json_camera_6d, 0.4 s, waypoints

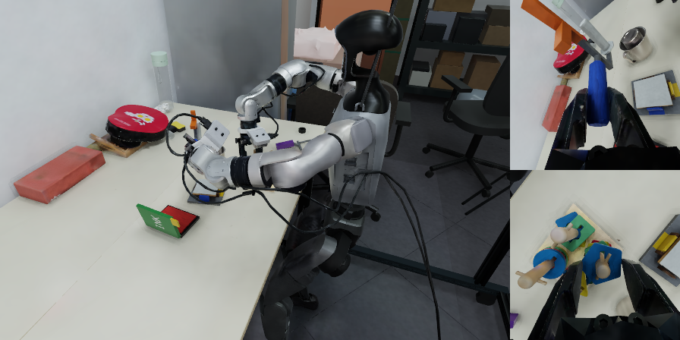R -9 -27 995, 9 92 37, -88 24 -40, 42. L -162 -55 835, -32 -21 93, 70 61 38, 20. Camera 627, 0 -82 -57
{"right": {"position": [-0.009, -0.027, 0.995], "rotation": [0.457, 0.292, -0.840, -0.885, 0.244, -0.397], "gripper": 0.042}, "left": {"position": [-0.162, -0.055, 0.835], "rotation": [0.641, -0.766, 0.047, 0.699, 0.608, 0.377], "gripper": 0.020}}

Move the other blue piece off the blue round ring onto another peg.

{"right": {"position": [-0.011, -0.003, 1.016], "rotation": [0.460, 0.307, -0.833, -0.884, 0.247, -0.397], "gripper": 0.057}, "left": {"position": [-0.162, -0.055, 0.835], "rotation": [0.641, -0.766, 0.048, 0.699, 0.608, 0.377], "gripper": 0.008}}
